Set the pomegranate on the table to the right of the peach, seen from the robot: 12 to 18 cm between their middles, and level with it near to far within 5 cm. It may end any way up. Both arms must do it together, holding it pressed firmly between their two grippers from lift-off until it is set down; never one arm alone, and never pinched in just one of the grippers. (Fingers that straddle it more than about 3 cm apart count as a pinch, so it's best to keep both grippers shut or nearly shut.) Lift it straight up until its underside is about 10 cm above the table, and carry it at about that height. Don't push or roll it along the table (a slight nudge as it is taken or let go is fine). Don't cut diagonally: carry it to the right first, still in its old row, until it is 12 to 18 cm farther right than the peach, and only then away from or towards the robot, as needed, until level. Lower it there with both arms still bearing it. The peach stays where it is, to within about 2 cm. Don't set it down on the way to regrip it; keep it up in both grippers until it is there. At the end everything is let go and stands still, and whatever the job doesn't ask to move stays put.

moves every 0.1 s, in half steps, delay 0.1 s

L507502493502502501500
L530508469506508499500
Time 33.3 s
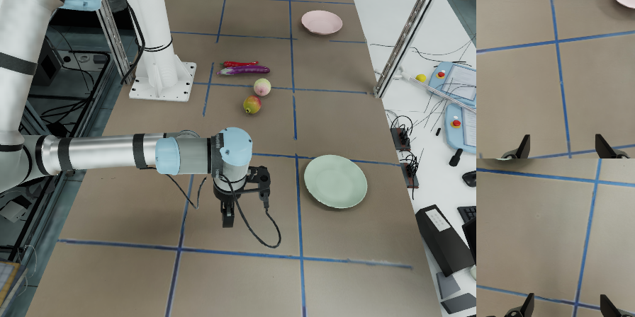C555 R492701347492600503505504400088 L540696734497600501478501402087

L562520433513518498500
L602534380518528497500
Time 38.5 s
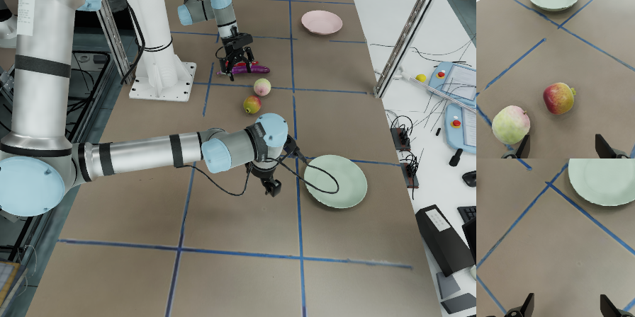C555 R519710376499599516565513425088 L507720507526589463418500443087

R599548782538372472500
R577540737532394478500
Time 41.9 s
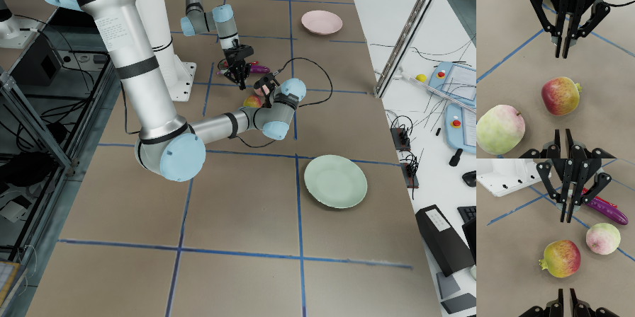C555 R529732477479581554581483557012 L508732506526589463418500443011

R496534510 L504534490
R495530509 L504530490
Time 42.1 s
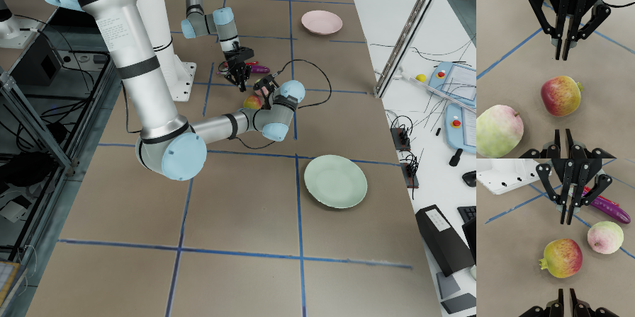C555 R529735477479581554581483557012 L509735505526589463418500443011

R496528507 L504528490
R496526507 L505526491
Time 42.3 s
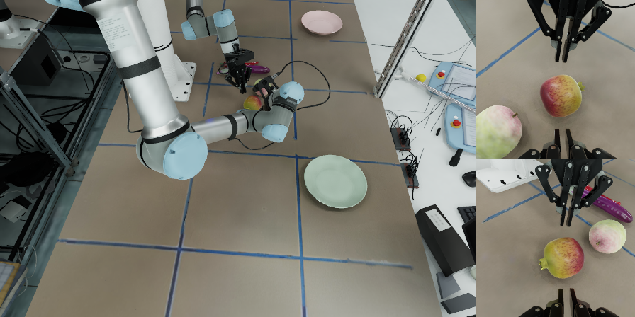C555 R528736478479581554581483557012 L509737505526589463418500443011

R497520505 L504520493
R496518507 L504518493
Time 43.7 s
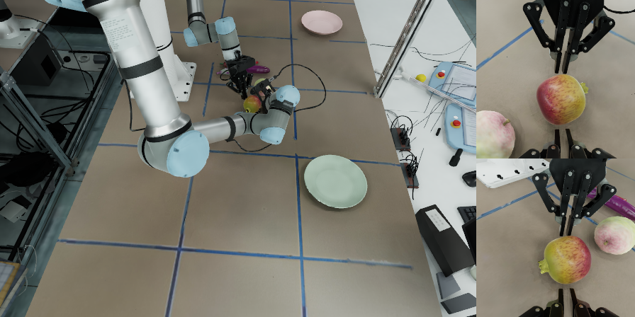C555 R526742480479581554581483557012 L510742502526589463418500442011

R496502507 L507502493
R497502505 L506500494
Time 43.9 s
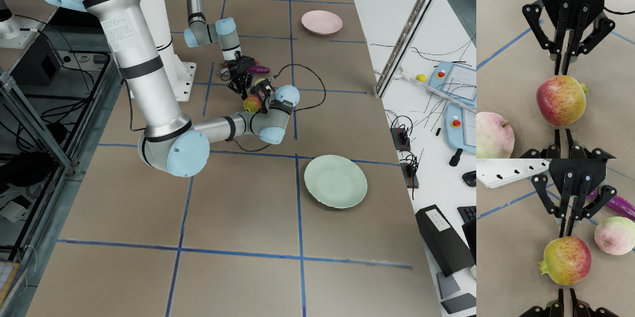C555 R526742481479581554581483557012 L511742502526589463418500442011

R497500505 L506500494
R496498507 L506498494
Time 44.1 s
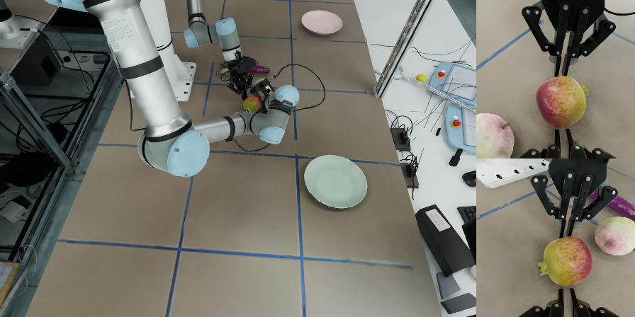C555 R526742481479581554581483557012 L511743501526589463418500442011

R496496507 L506496494
R496496507 L507496493
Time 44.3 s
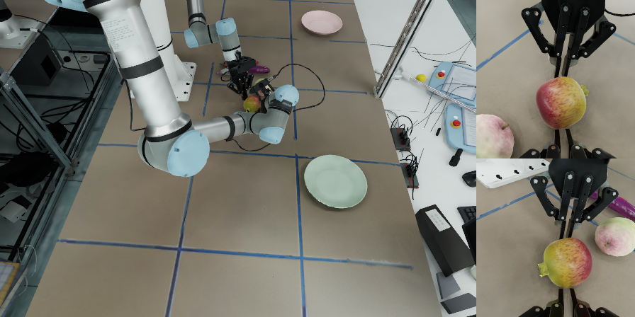C555 R526742481479581554581483557012 L511743501526589463418500442011

R497496505 L506496494
R497496505 L506496494
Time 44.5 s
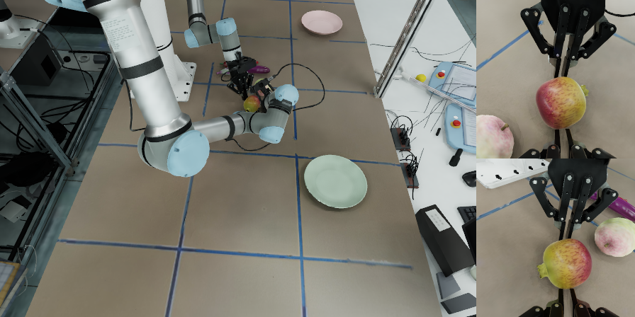C555 R526742481480581554581483557012 L511743501526589463418500443011

R497498505 L505496496
R497498505 L505496496
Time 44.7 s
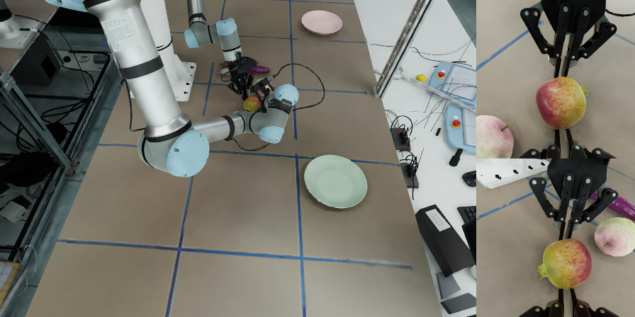C555 R526742481480582554581483556012 L511743501526589463418500443011

R497498505 L505496496
R497498505 L505496496
R497498505 L505496496
R497498505 L505496496
R497494505 L505492496
R498490503 L504486498
R498478503 L504476498
R498470503 L505466496
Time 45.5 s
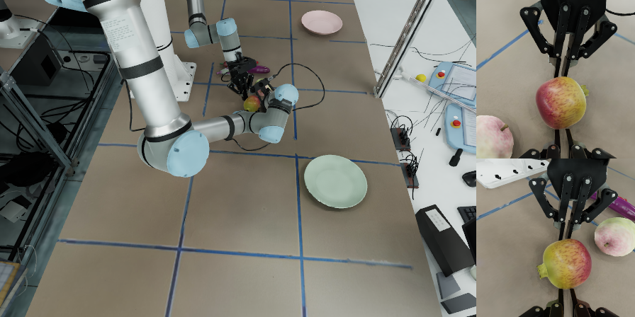C555 R526742481480582554581483556012 L511743501526589463418500443011

R498456503 L505452496
R498444503 L507442497
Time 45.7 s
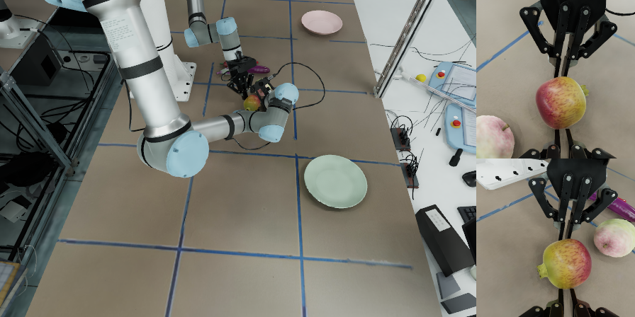C555 R526741481480582554581483556012 L511741501526590464418500443011

R497432505 L507430497
R497424505 L506422499
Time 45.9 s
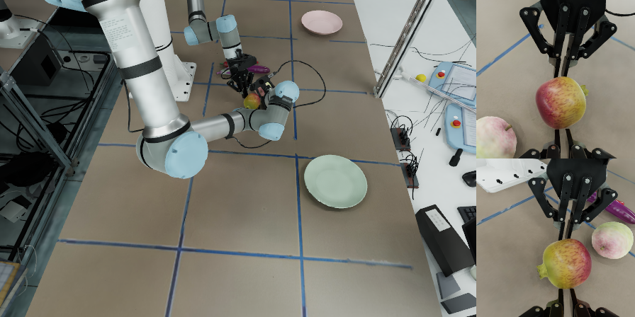C555 R526738481480582554581483556012 L511738501526590463418500443011

R497418505 L504416498
R495414504 L504412498
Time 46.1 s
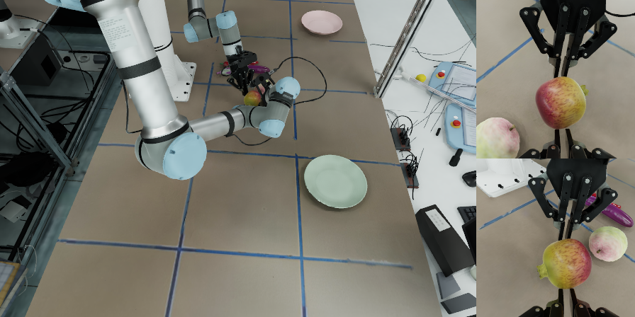C555 R526734481480582554581483556012 L511734501526590464418500443011

R495414504 L504414498
R495416504 L504416498
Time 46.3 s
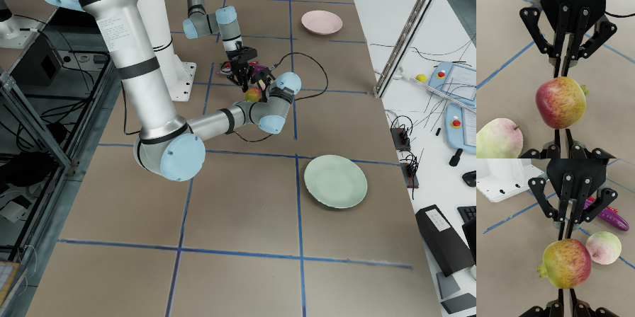C555 R526729481480582554581483556012 L511730501526590463418500443011

R496426502 L505424496
R498434503 L505430496
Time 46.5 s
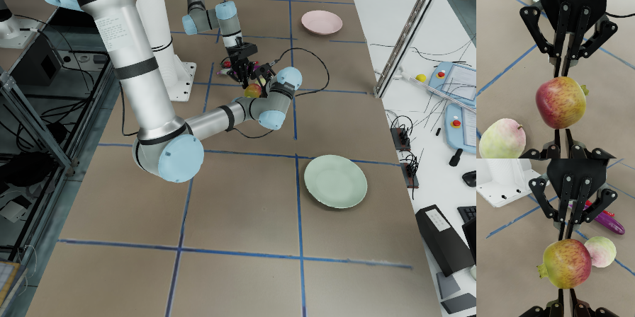C555 R526724482480582554581483556012 L511725501526590464418500442011

R498448503 L505442496
R498458503 L505452496
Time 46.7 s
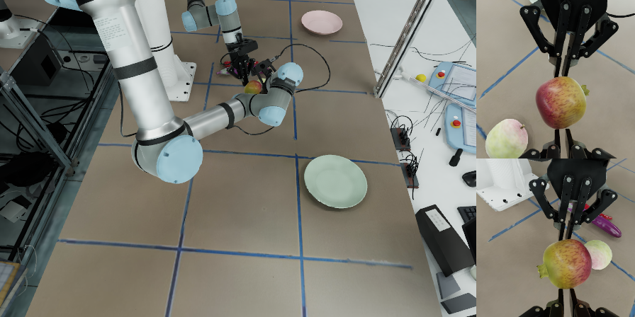C555 R526720482480582554581483556012 L511721501526590464418500442011

R498470503 L505466496
R497480501 L503474495
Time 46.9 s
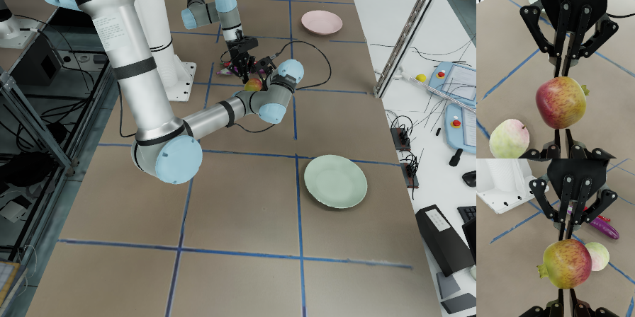C555 R526718482480582554581483556012 L511719501526590464418500442011

R497486501 L503482495
R497492501 L503486495
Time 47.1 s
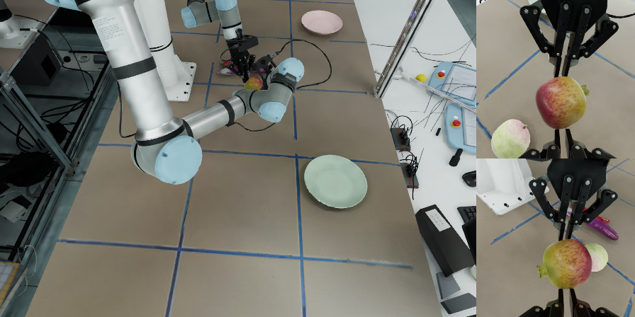C555 R526717482480582554581483556012 L511718501526590464418500442011

R497494501 L503488495
R499496502 L505490496
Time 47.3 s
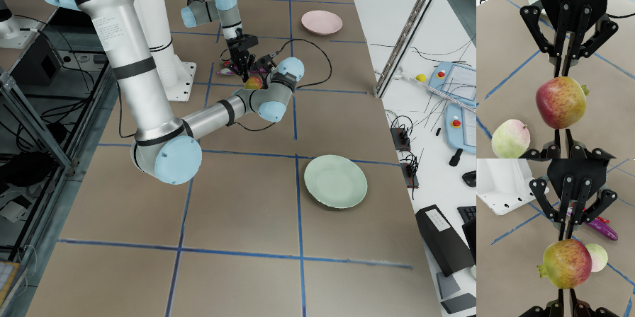C555 R526716482480582554581483556012 L511717501526590464418500442011

R499496502 L505490496
R499496502 L505492496
R496496491 L503492483
R495496481 L502492471
R494496468 L502492459
R492496463 L500494453
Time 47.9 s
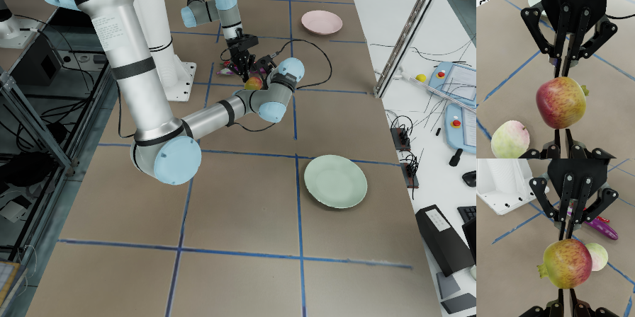C555 R526716480480582554581483556012 L511717500526589463418500443011

R492494460 L499494448
R495494462 L502494452
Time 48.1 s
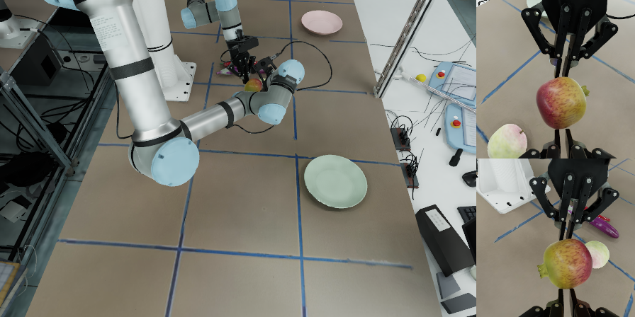C555 R526717478480582554581483556012 L511717497526590464418500443011

R498494466 L505494454
R505494473 L511494462
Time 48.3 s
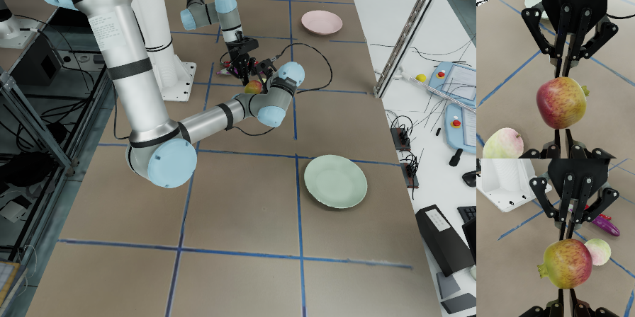C555 R525717475480582554581483556012 L511717495526590464418500443011

R513494480 L519494469
R523496486 L529494476
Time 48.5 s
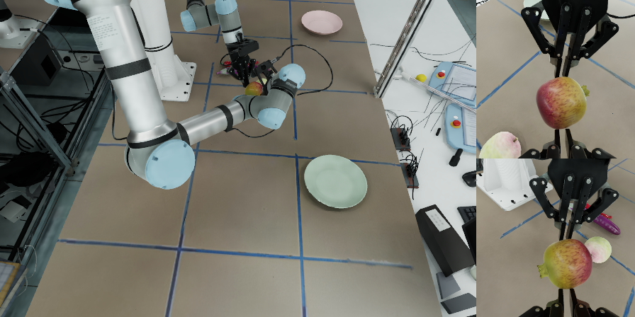C555 R526716473480582554581483556012 L512717493526590464418500442011

R531496491 L540492480
R541496495 L549492485
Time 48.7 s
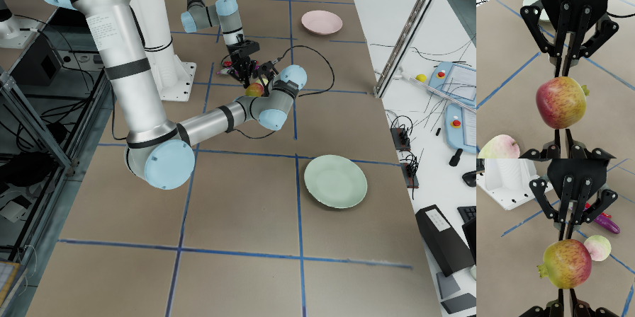C555 R527716472480582554581483556012 L513717492526590464418500442011

R534496498 L542492488
R532498501 L541494490
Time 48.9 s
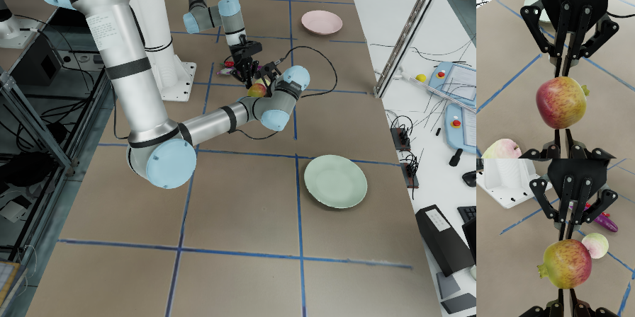C555 R529716472480582554581483556012 L515717491526590464418500442011

R529500502 L536496491
R524508503 L531504491
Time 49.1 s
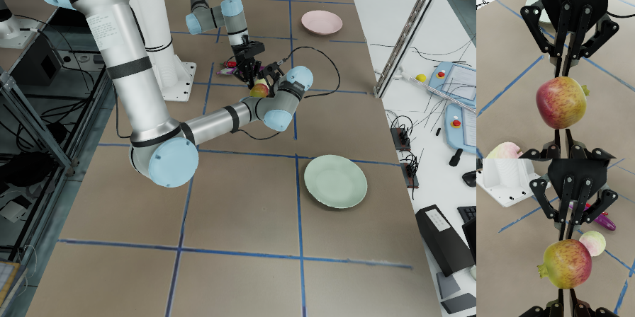C555 R531716471480582554581483556012 L517717491526590464418500442011

R520514503 L526510492
R512524503 L519520493
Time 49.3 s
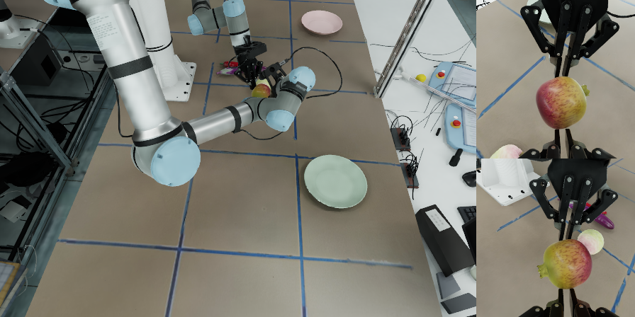C555 R533717471480582554581483556012 L519718490526590464418500442011

R507532504 L514528492
R502540504 L509534494
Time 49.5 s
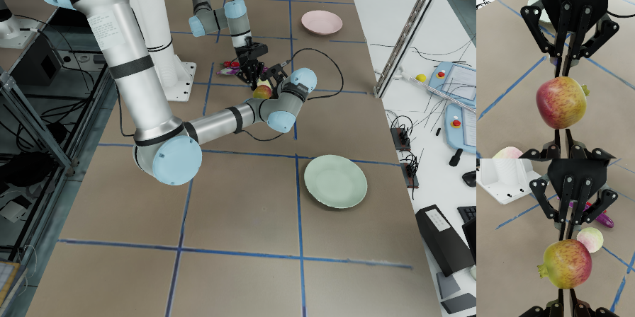C555 R534718471480582554581483556012 L520719490526590464418500442011

R499544506 L508540495
R497546505 L506542494
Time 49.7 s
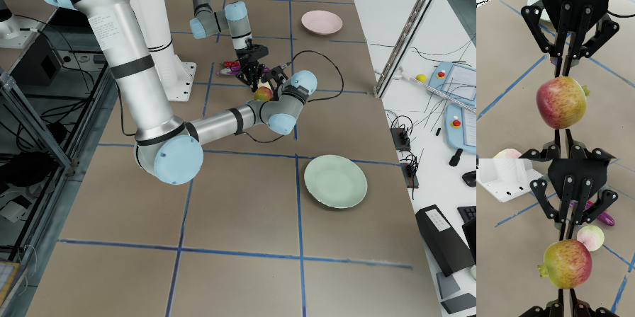C555 R535721471480582554581483556012 L520722490526590464418500442011

R496548507 L503542495
R496548507 L503542495
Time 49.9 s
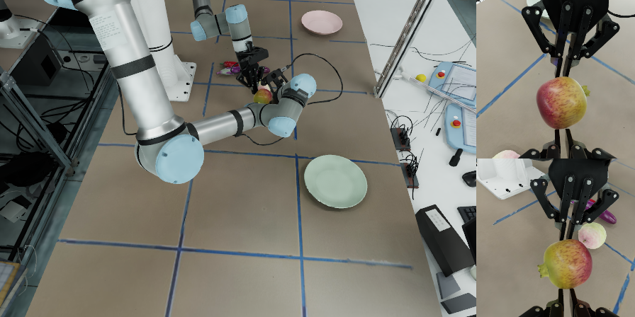C555 R535724471480582554581483556012 L521724490526590464418500443011

R496544507 L503540495
R496542507 L503538495
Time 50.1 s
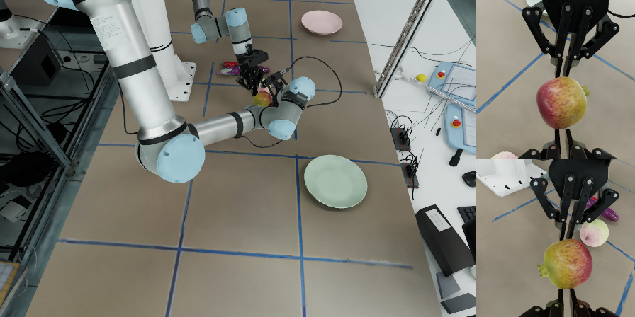C555 R535727471480582554581483556012 L521727490525590464418500443011

R498538508 L503536495
R498534508 L503532495
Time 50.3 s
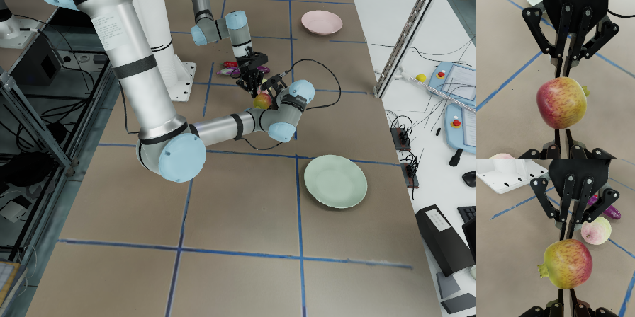C555 R535729471480582554581483556012 L521730490525590464418500443011

R498532508 L503530495
R496528510 L503526495
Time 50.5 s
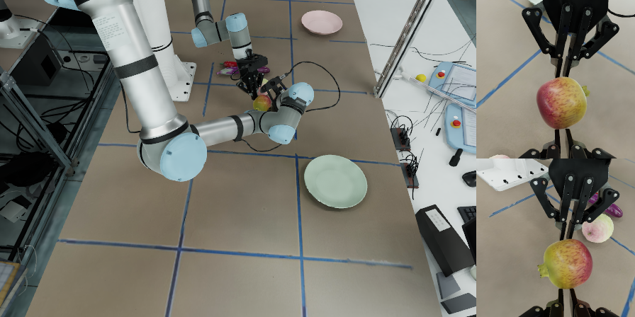C555 R535732471480582554581483556012 L521732490526590464418500443011

R496524507 L503522495
R496522507 L503520495
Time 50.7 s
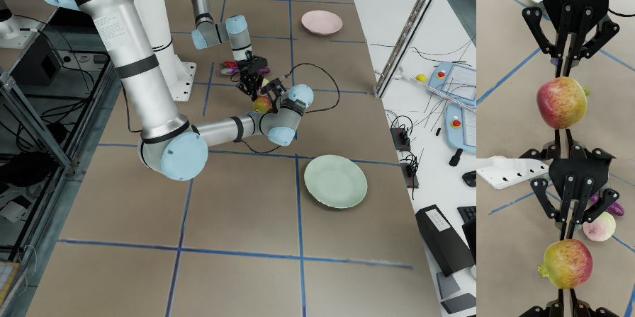C555 R535734471480582554581483556012 L521734490526590464418500443011

R496520507 L501516494
R496518507 L501514494
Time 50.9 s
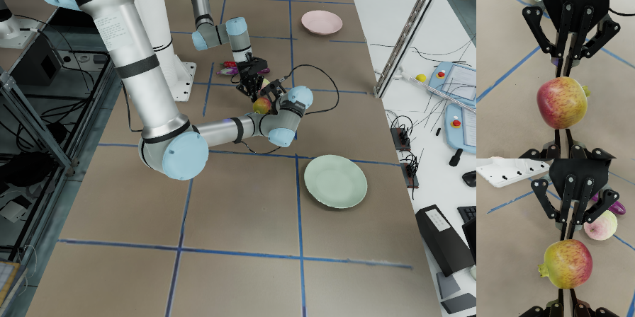C555 R535735471480582554581483556012 L521736490526590464418500443011

R498516508 L501512494
R498514508 L502510492
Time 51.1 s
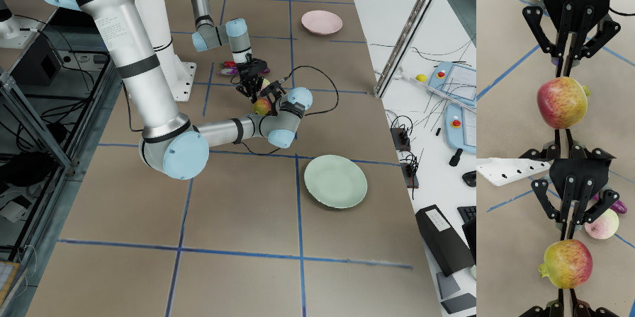C555 R534736471480582554581483556012 L521737490526590464418500443011

R498512508 L502508492
R498512508 L502506492
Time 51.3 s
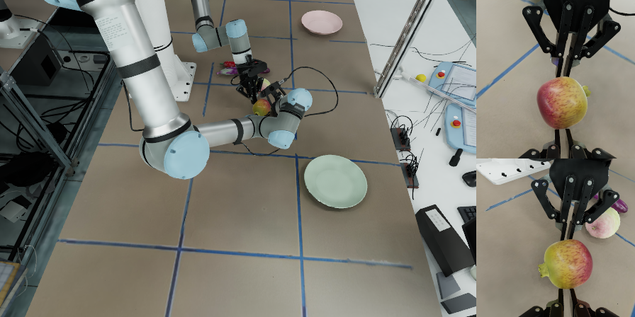C555 R535737471480582554581483556012 L521738490526590464418500442011

R498510508 L502504492
R498508508 L502502492
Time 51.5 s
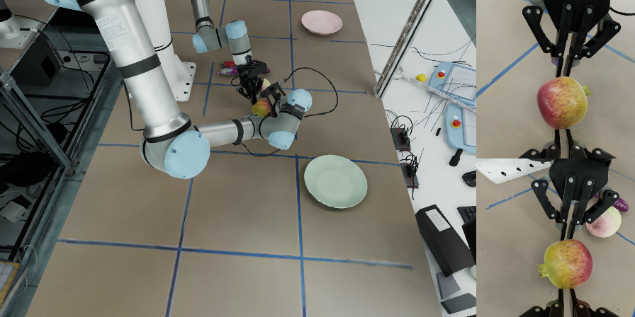C555 R535738471480582554581483556012 L521739490526590464418500442011

R496508507 L502502492
R497506505 L502500492
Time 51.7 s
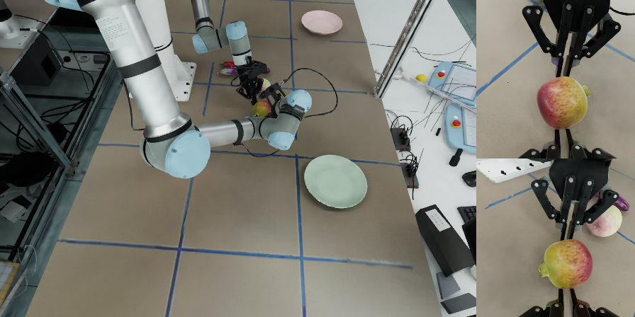C555 R535739471480582554581483556012 L521740491526590464418500442011

R497506505 L502500492
R497506505 L502500492
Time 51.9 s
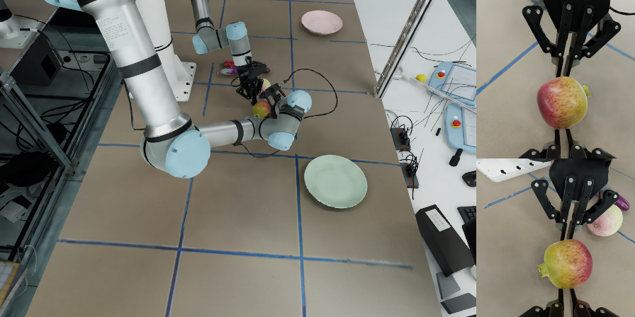C555 R535739471480582554581483556012 L521740491526590464418500443011

R498506508 L502500492
R498506508 L502500492
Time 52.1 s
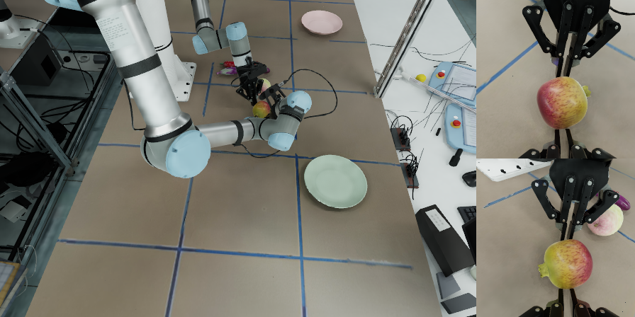C555 R535740471480582554581483556012 L521741490526590464418500443011

R498506508 L502500492
R498504508 L502498492
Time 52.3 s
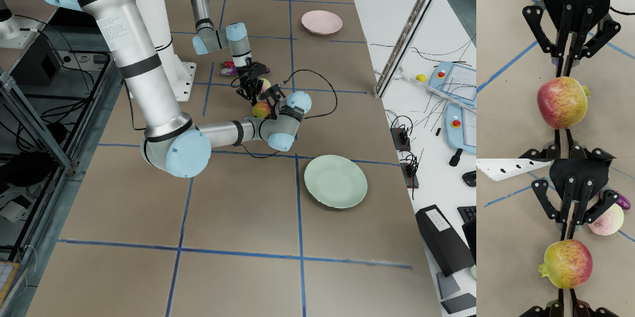C555 R535740471480582554581483556012 L521741491526590464418500442011

R497504505 L502498492
R497504505 L502498492
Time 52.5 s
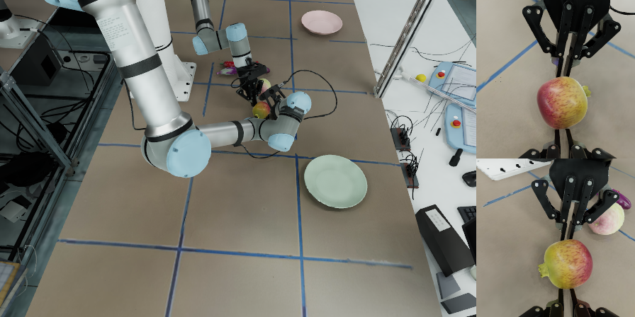C555 R535741471480582554581483556012 L521742491526590464418500442011

R497504505 L502498492
R498504508 L502498492
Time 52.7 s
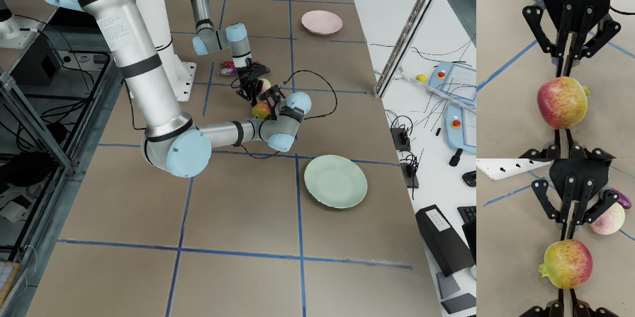C555 R535741471480582554581483556012 L521742491526590464418500443011

R498502508 L502496492
R498500508 L502494492
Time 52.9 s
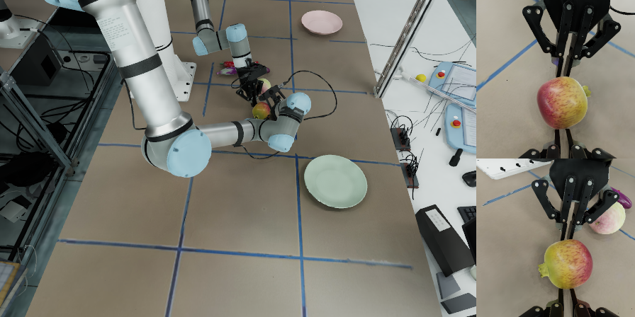C555 R535741471480582554581483556012 L521743491526590464418500443011

R498498508 L502494492
R497498505 L502492492
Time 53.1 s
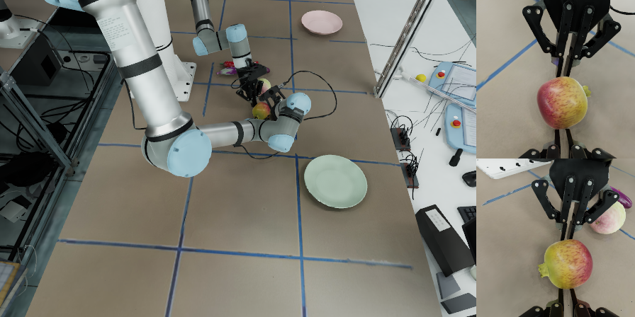C555 R535742471480582554581483556012 L521743491526590464418500442011

R497498505 L502492492
R497498505 L502492492
R496498507 L502492492
R498500503 L500494496
R499502502 L499498497
R504502498 L494496501
R506500494 L492496505
R510488487 L490484513
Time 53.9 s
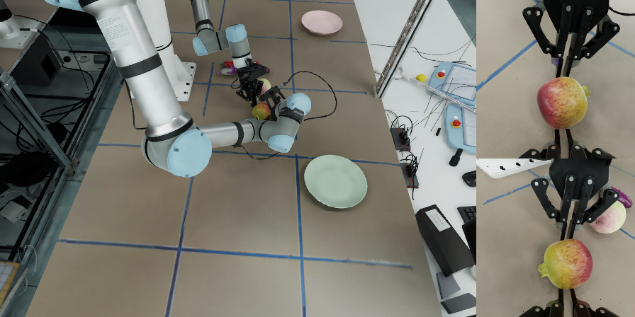C555 R535742471480582554581483556012 L521743490526589463418500442011

R514476481 L486476519
R521450473 L482452526
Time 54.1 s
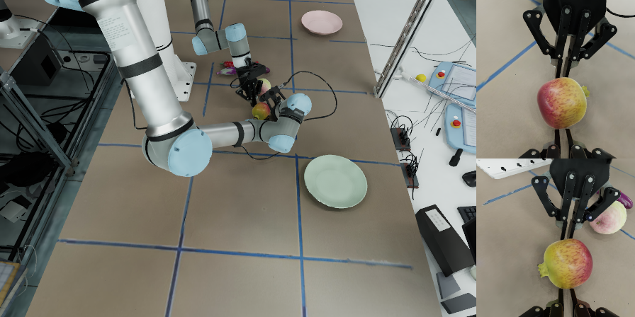C555 R535742470479581554581483557012 L520742491526589463418500443011

R522428471 L479432530
R523406467498502499540 L477410533500500500540
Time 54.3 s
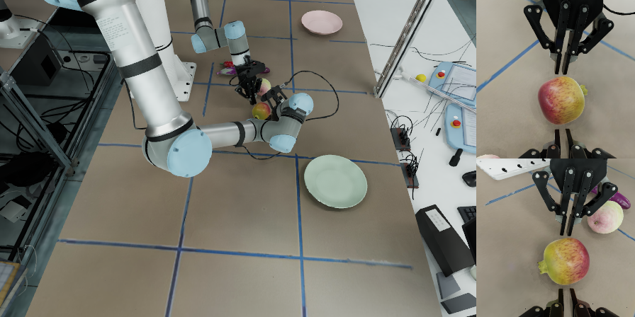C555 R536740469479581554580483557012 L519739492526589463418500443011

R524392465498502499540 L476396535500500500540
R523384467498502499540 L479388534500500500540
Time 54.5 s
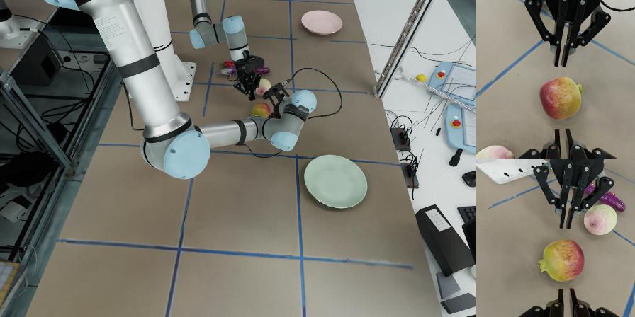C555 R537734467479581554581483557012 L518734494526589463418500443011

R522382469500502500540 L480386532502500501540
R517390473500500500540 L485394528502500501540
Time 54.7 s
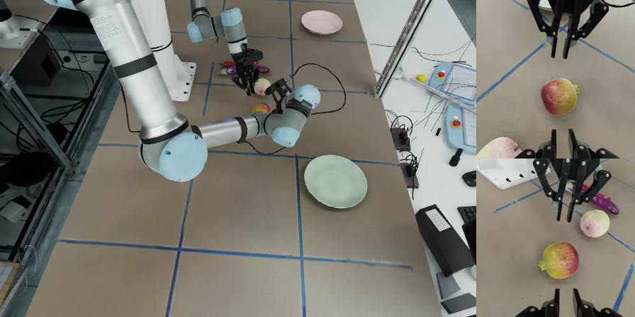C555 R538728466480582554581483557028 L516728495526589463418500443027

R515400476500500500540 L489404526502500501540
R512422481500500500537 L491424518500500500539
